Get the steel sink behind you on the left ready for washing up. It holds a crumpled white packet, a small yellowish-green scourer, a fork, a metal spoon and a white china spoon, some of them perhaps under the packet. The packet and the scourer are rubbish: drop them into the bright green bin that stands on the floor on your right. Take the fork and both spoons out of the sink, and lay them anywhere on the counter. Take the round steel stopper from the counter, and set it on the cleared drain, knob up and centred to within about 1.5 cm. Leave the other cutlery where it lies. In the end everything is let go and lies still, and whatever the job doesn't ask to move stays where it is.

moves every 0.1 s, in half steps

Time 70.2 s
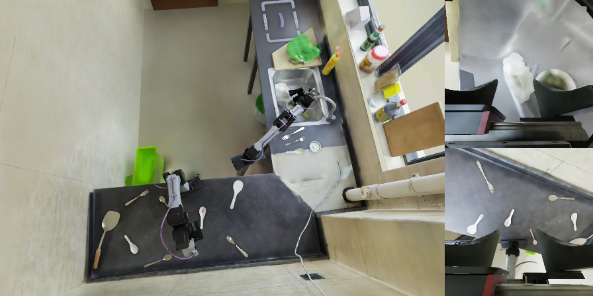C576 R456829214519587454408499462087 L636925465495546588560572466086

L499506497
L499506497
L499504497
L499504497
L499504497
L498504499
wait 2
L493510505502496496500
L488516512505490494500
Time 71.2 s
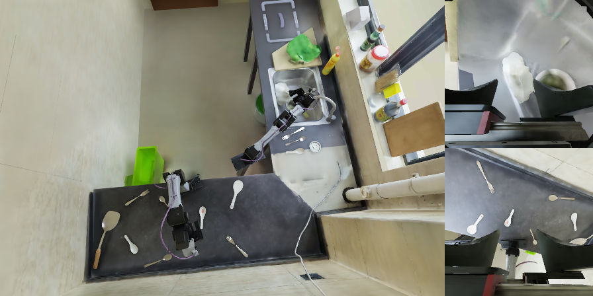C576 R456829214519587454408499462087 L636926465495546589560572466086

L480524517507486490500
L475524523511482486500
L478514532513482482500
L478504536516482481500
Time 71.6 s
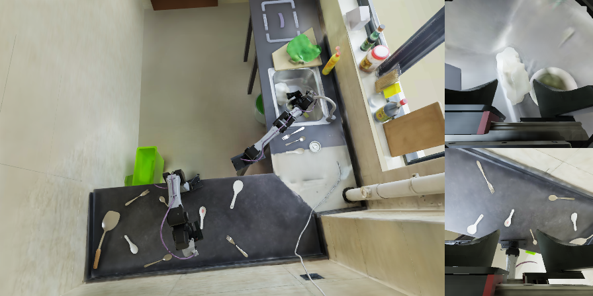C576 R456829214519587454408499462087 L634934465492544590564571471086

L475504537513484482500
L473508532511486487500
L474510525507490490500
L478508523507492490500
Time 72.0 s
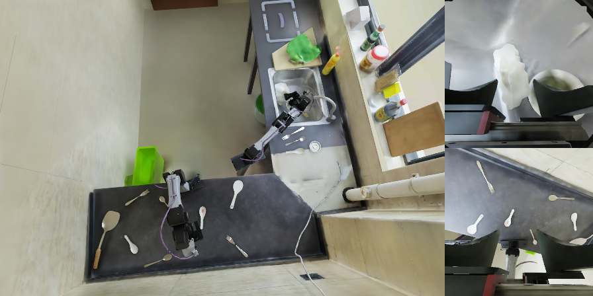C576 R456829214519587454408499462087 L631939467490541591567570476086

L477502520504494491500
L472506515503494495500
L465512512500494496500
L468508511
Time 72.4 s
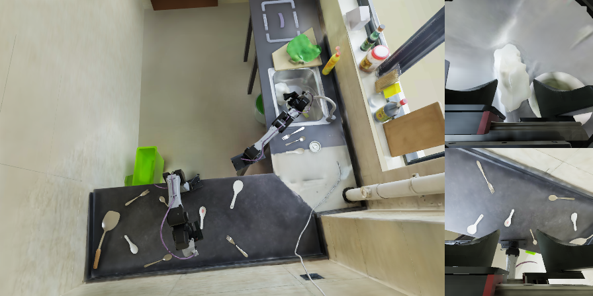C576 R456829214519587454408499462087 L630939467490538592570568480086

L468508511
L473510509496498500491
L476512508495498502492
L478512509495498502488
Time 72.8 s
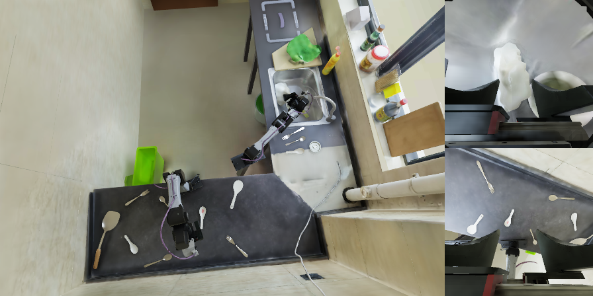C576 R456829214519587454408499462087 L629940467490538592570568480077

L484510510496498500493
L486512511496498500489
L491512509496498498492
L493510510496498498460
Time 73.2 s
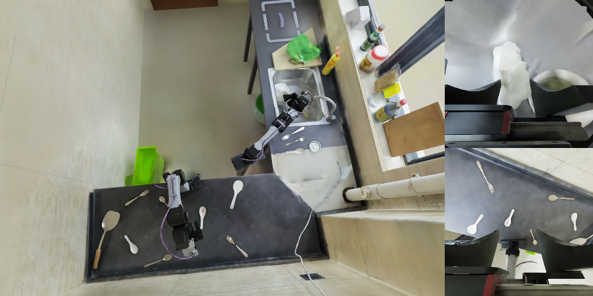C576 R456829214519587454408499462087 L629941467489539592569569479066

L490510511499498497460
L493510510499498497460
L491510509497498496460
L493510510497498496460
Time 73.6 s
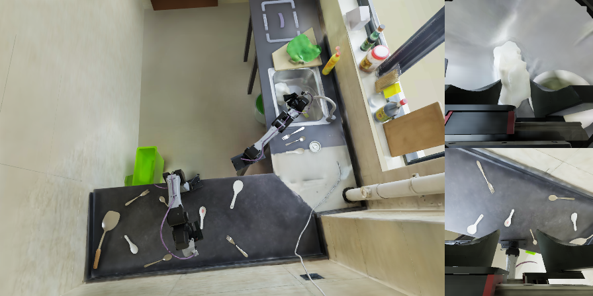C576 R456829214519587454408499462087 L629941467488538592569569480063

L493510510
L494510508
L492510507
L493510505
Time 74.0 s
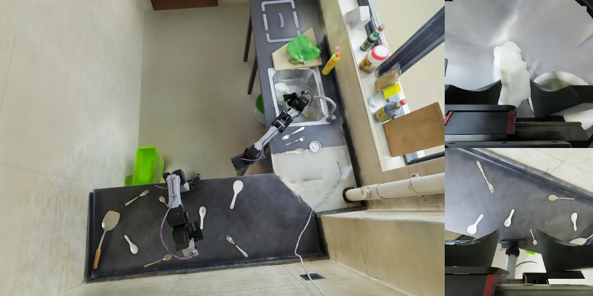C576 R456829214519587454408499462087 L629940468488538592570569481063

L493510505
L494510504
L496510500
L498510499
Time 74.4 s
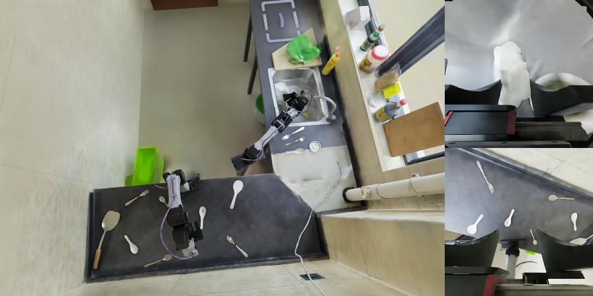C576 R456829214519587454408499462087 L628940468487538591570569481063

L499510497
L499508497
L499508497
L499508497
L499508497
L499508497
L499508497
L499508497
L502502496
L503496495
L504490493
L504484491
L505476489
L507468490
L512460490
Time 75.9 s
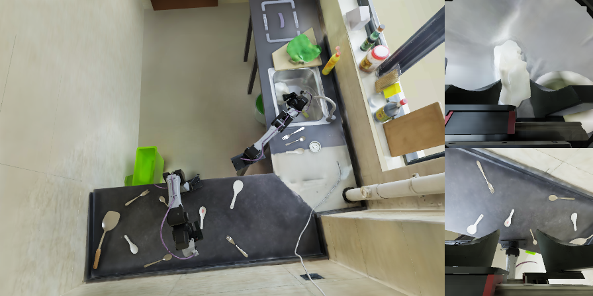C576 R456829214519587454408499462087 L627940468487540591570569480063

L516450490
L520438490
L525428490504502495490
L529404490506504496490
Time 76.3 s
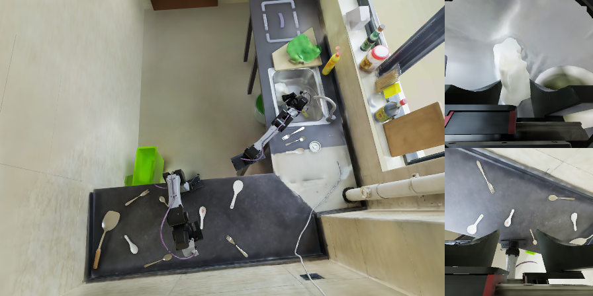C576 R456829214519587454408499462087 L625940466486542589569569478062

L533384487508506497490
L536352475508518502490
L537356484511516501490
L540362500516512499490
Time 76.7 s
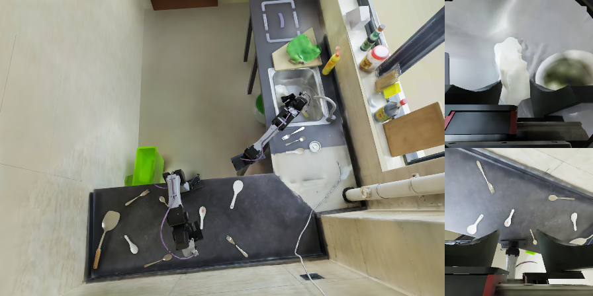C576 R456829214519587454408499462087 L623938461489548587567568470061

L545336495521518503490
L542342496521516503460
L546346502521512503460
L550356511525508499460
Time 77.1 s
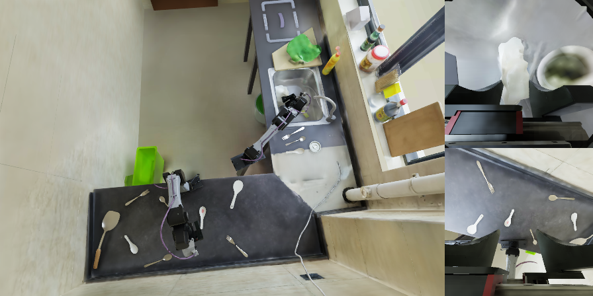C576 R456829214519587454408499462087 L623935459493550586564569466056

L546366511525506499460
L541348493523518507460
L541346493522518506460
L540356500521514503490
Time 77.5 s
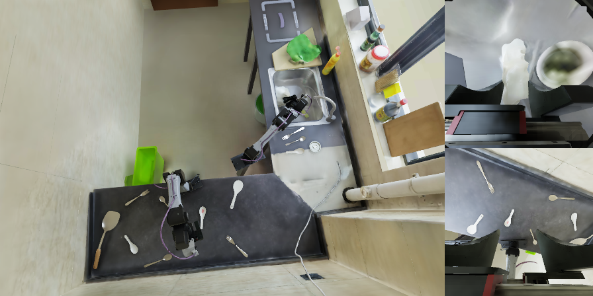C576 R456829214519587454408499462087 L625931456498550587559571461053

L533348496522520506460
L516348481521528512460
L516356490521524512460
L521350488522528513460
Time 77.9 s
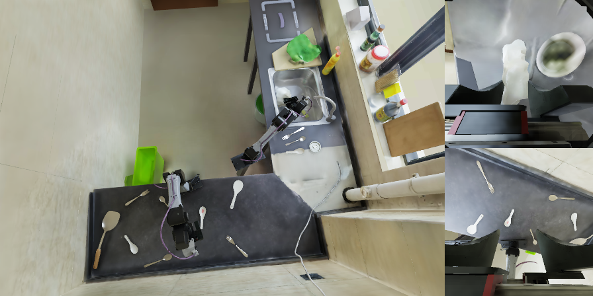C576 R456829214519587454408499462087 L624926452506551586550573454052

L523352480523534516490
L515354465521542521490
L516352459522546519490
L515350456522548519490
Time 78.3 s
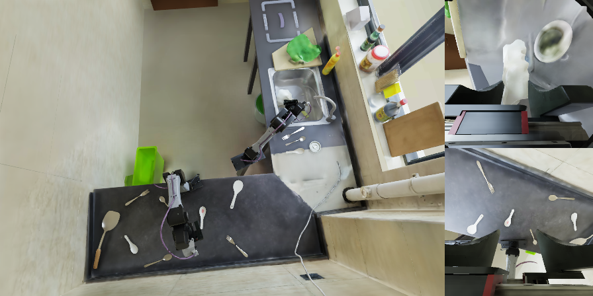C576 R456829214519587454408499462087 L621919443518554583532576444051

L511342441525546512490
L520358463524534505490
L512344457530530501490
L512346488532516498490
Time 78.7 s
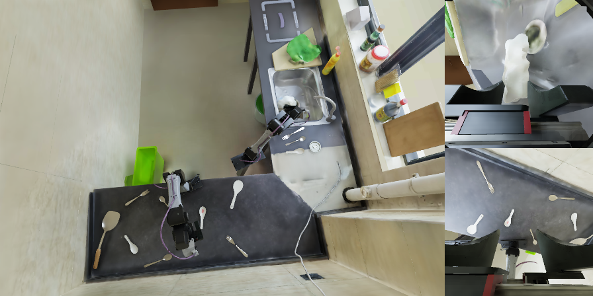C576 R456829214519587454408499462087 L620915430533559574516574434049

L511354505535508497490
L505342498535496484490
L504346502537492484460
L505350512537490484460
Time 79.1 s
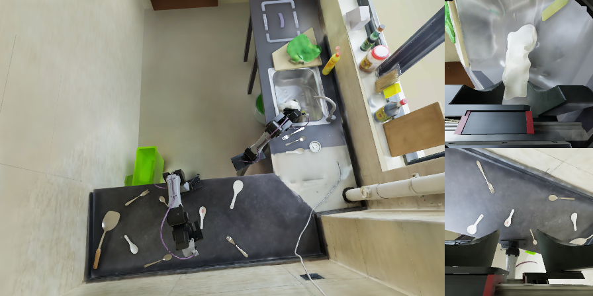C576 R456829214519587454408499462087 L620912424538559571515572432047

L507356535539488488460
L496342507536482477490
L495344506536484480490
L495350515536482482490
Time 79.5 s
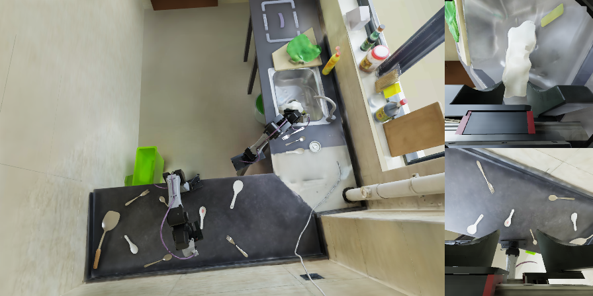C576 R456829214519587454408499462087 L620908421541557571520571432046

L492352512534474476490
L485356499527466467490
L477366489517462460490
L470376488508456457490
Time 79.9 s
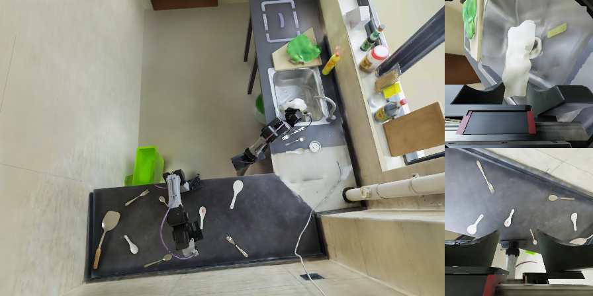C576 R456829214519587454408499462087 L621897417542550576533569436046

L464380500500454458490
L460380509496452458490
L458380526495450460490
L460380541492450461490
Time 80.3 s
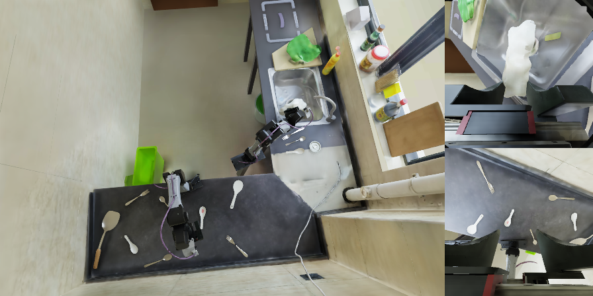C576 R456829214519587454408499462087 L617890414536556574551555434046

L464384551494456466490
L471386550498462468490
L489396541509474473490
L509400531517486475490
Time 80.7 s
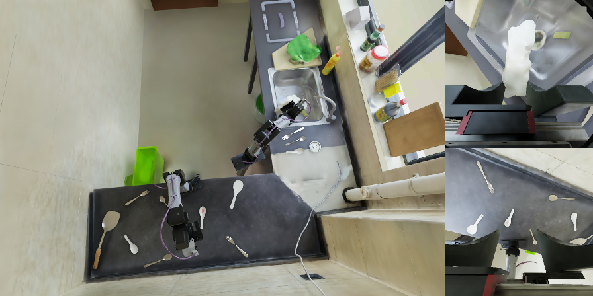C576 R456829214519587454408499462087 L610887418526563573566544439046

L516402526521494479490
L517404524522496482490
L515404525523496485490
L515402525523496485490
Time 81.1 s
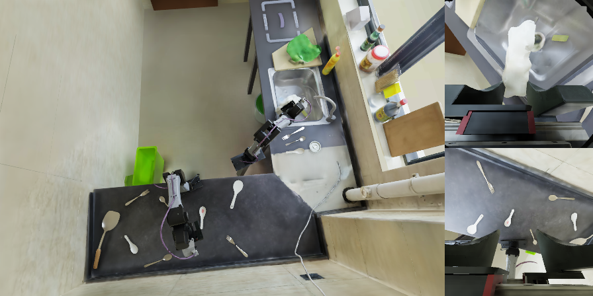C576 R456829214519587454408499462087 L611885418528562574568542439046

L511410523522496486490
L505432518518496491490
L499466511510496498490
L496494503
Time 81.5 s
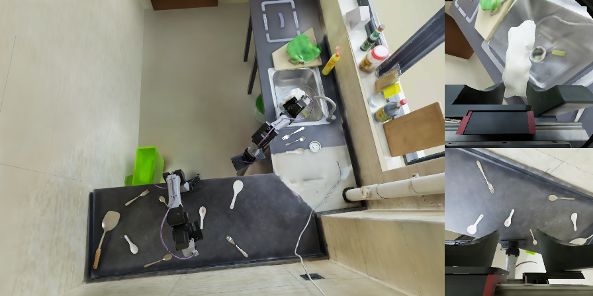C576 R456829214519587454408499462087 L613874421530553579572542445046

L496508498
L499508497
L499508497
L499508497
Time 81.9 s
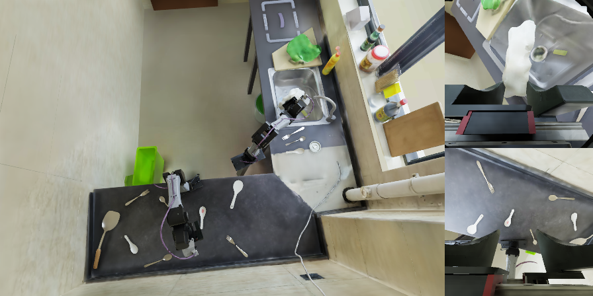C576 R456829214519587454408499462087 L612874421529553580572543445046

L501508498
L501506498
L500506500
L500506500
L500506500
L500506500
L495500478501508503490
L489494454499516506490
L479490430498524508490
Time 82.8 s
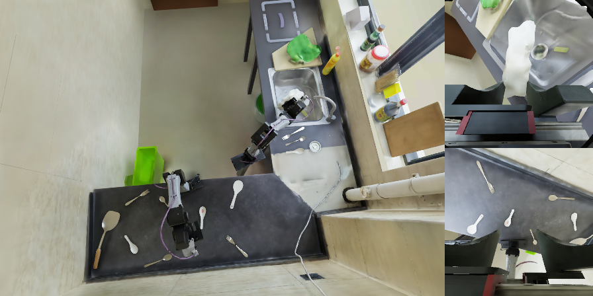C576 R456829214519587454408499462087 L610874419529554579569545443046

L479480410499532506490
L484480410500534504490
L488486414499534506490
L491496422496532507490
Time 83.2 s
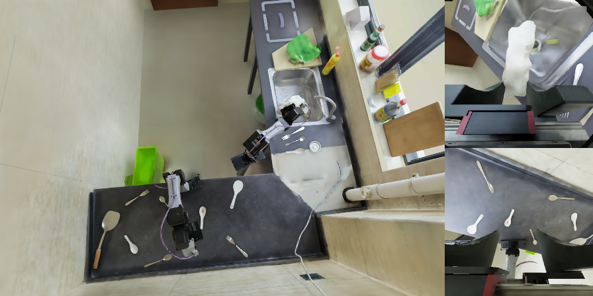C576 R456829214519587454408499462087 L607869407539555574559548435046

L493504432496528507490
L495506442496526505490
L496508454496520503490
L498510459496518503490
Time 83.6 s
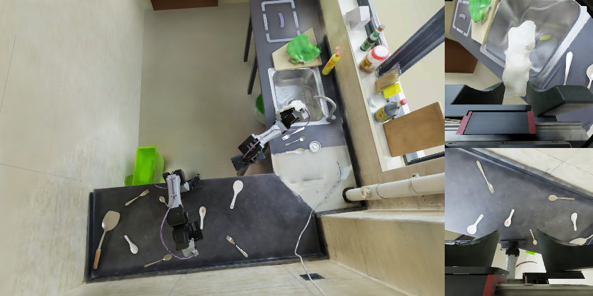C576 R456829214519587454408499462087 L606867400544556570551549429046

L499512462496516503490
L499514462496516503490
L498514463495514502490
L497514465495514502490
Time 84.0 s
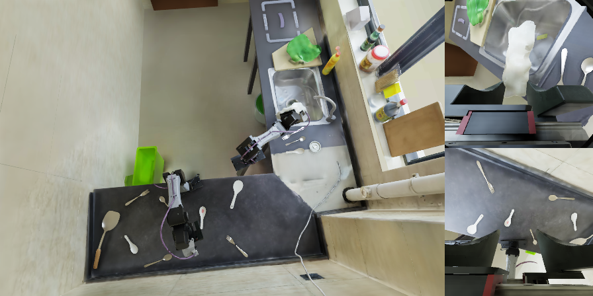C576 R456829214519587454408499462087 L606866397547556568547549427046

L497514465495514502490
L499514466496514503490
L501516471496512503490
L500516478495510502490
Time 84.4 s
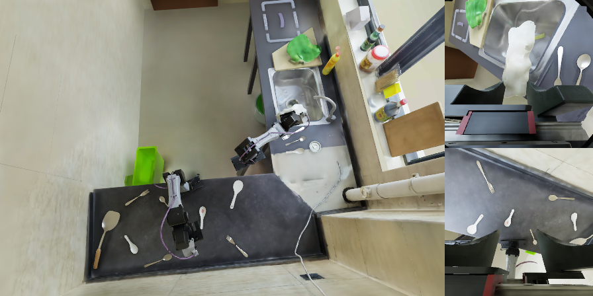C576 R456829214519587454408499462087 L606865394549556566544549425046

L498518481495508502490
L499518484496506500490
L499516484496506500490
L499516484496506500490
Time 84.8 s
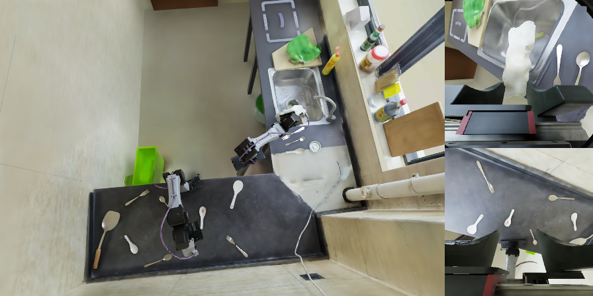C576 R456829214519587454408499462087 L605866393550557565543549424046

L502512487497506501490
L502508492
L503504495
hold
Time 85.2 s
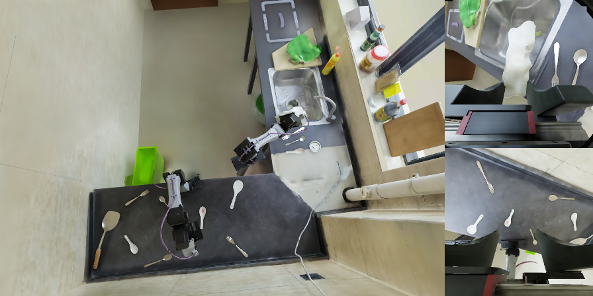C576 R456829214519587454408499462087 L605868392551558563541548423046

hold
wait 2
L495496478500508500490
L493492454499518502490
L493484432498530504490
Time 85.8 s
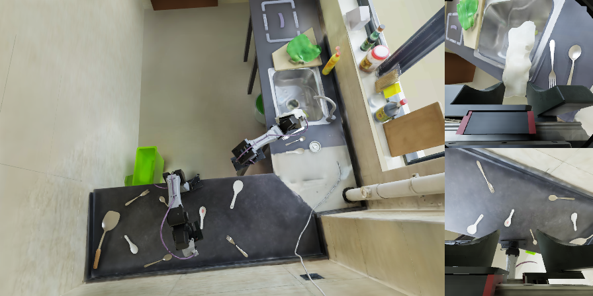C576 R456829214519587454408499462087 L604867387554559560536548420046

L498482421498538504490
L502488436498532504490
L504490433496534503490
L502492428496538505490
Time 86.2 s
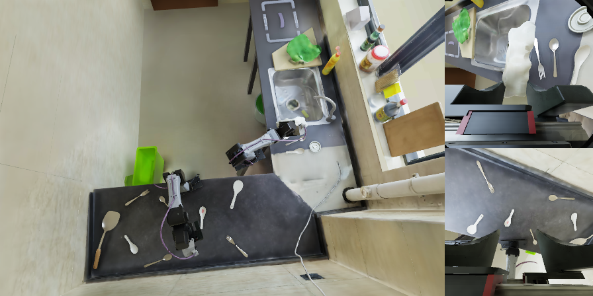C576 R456829214519587454408499462087 L603864376563560549521548415046

L503494439496532505490
L509490436495536502490
L512492426494542504490
L510490443495532502490
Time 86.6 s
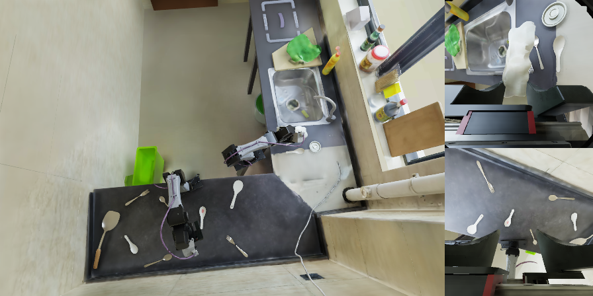C576 R456829214519587454408499462087 L603864364569564535502546411046

L517480437495536497490
L517478428494540499490
L520476414491548500490
L527466409488552497490
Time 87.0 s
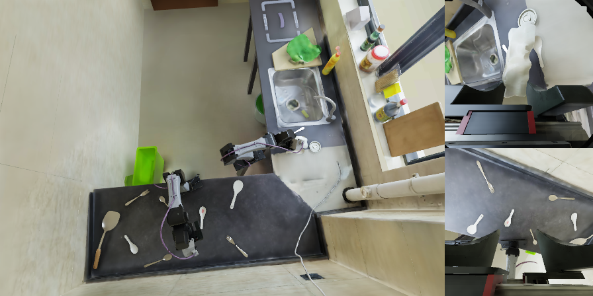C576 R456829214519587454408499462087 L604864353572567517482542411046

L528460407487552494490
L527460404487552494490
L521464401487554496490
L517468401486554497490
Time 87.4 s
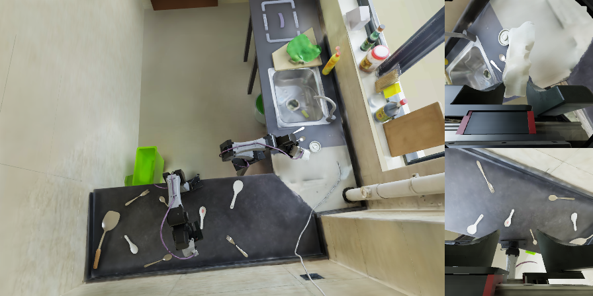C576 R456829214519587454408499462087 L606862338573568494459537417046

L512470401485554499490
L509474400487554500490
R510504498498492499500 L503474399486554502490
R517508497496484498500 L497474401486554502490
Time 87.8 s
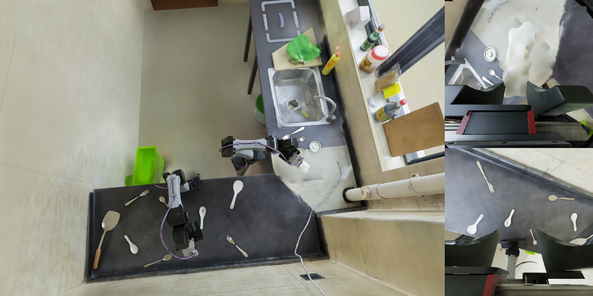C576 R456829213519586453408499461087 L606861324567569471437532429046

R530516497494472495500 L492474403485554504490
R544520501493460492500 L490476402485554504490
R555518507489450490500 L486476402485556504490
R562516510487444489500 L478478403484556506490
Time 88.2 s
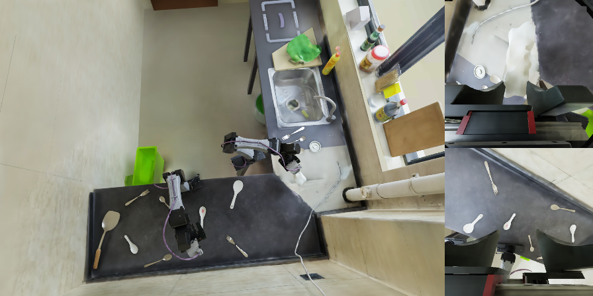C576 R461833211528584453415500447087 L603861310554569452419526448046

R565518514488442488500 L473478405484556506490
R565518516488440488500 L471478404484556506490
R567518517489440486500 L466478406483556507490
R569518518489440486500 L462480406482556509490
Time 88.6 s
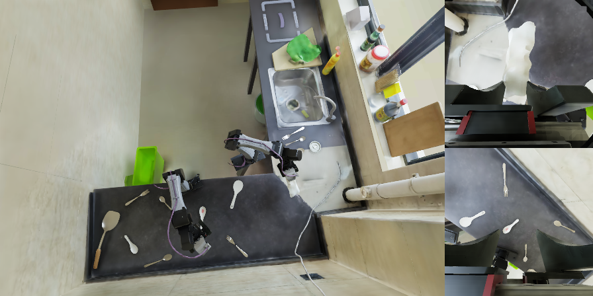C576 R469837211544580459431500427087 L598861297535569437407521471046

R570518521489440486500 L457482410484556510490
R569518523489440486500 L453482410484556510490
R570516525488440483500 L449482413484556510490
R570516525488440483500 L446482414483556512490
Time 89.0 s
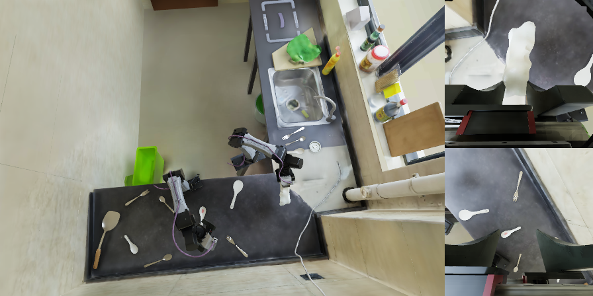C576 R479841213558575469453500412087 L591862285514569429401516497046

R570518530490440484500 L444482415483556512490
R570520530491438482500 L443482416483558512490
R571524528493438483500 L440482417482558514490
R571528528493440483500 L437482418482556514490
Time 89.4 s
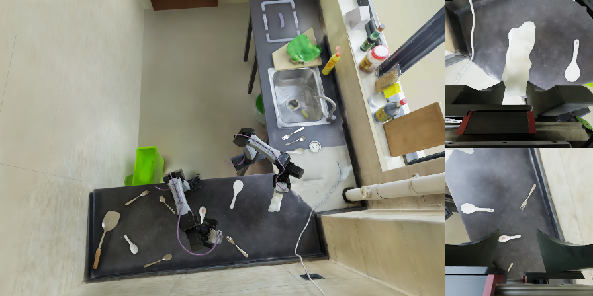C576 R487843216570569483479497402087 L583863274490568427404512524046

R572530531494440481500 L435482419481556515490
R568528533494440481500 L430482419480556517490
R568528533495440482500 L429482421480556517490
R567528535495442482500 L427482422480556517490
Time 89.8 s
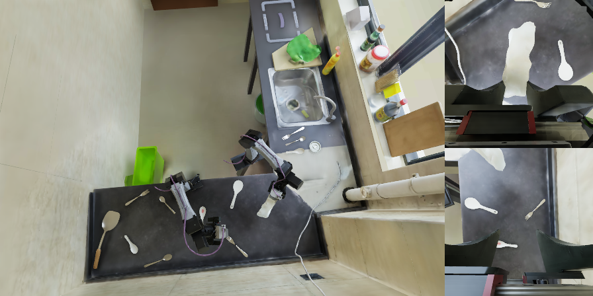C576 R497847220576565500505494400087 L573865263468565431414509550046

R562526537495446482500 L424480423480556519490
R555520538498450481500 L422480422481554522490
R539514530500464487500 L443478443481538520490
R532510525500472487500 L445478449483536521490
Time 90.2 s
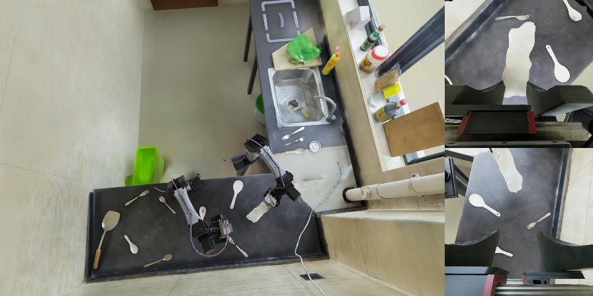C576 R503851223578561515525491404087 L564866254450561439428509569046

R527504522499476488500 L446478451484534519490
R527504522503478490500 L443480448483534521490
R520504519504484493500 L447482454485530522490
R518500513504490493500 L455480460488526521490
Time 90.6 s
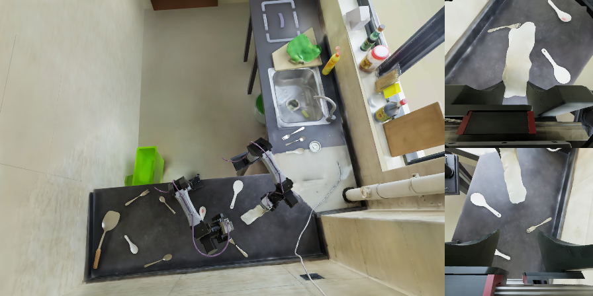C576 R504852224578560520532490406087 L558866248440559446439510579046

R514494511502492492500 L459478465488522521490
R514494511504492493500 L464478469488518521490
R513494511504492493500 L468478475489514522490
R513494511503494495500 L469478476492514521490
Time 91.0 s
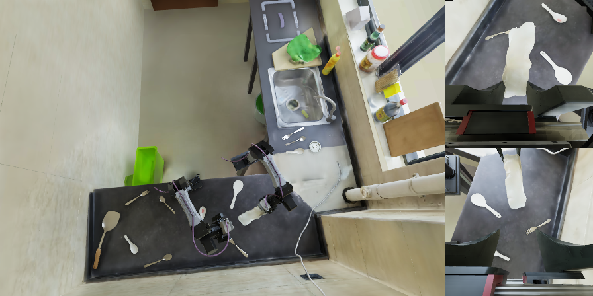C576 R505852225578558521533489406087 L555867246435557450446511583046

R511496510503496495500 L469478476492514521490
R508496506 L468480473492514521490
R504498502 L468480475491512522490
L472480480493510523490
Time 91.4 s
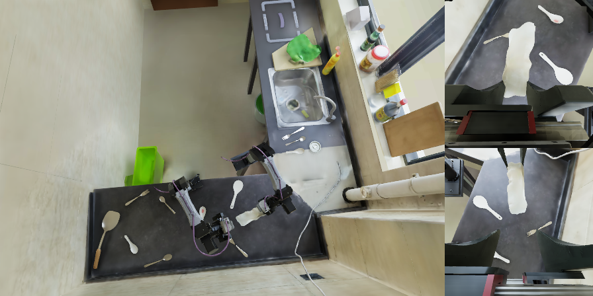C576 R506851226579556523534490407087 L553867244432557453450511586046

L477478484494506522490
L480478486494504522490
L480478486495504520490
L480478486495504520490
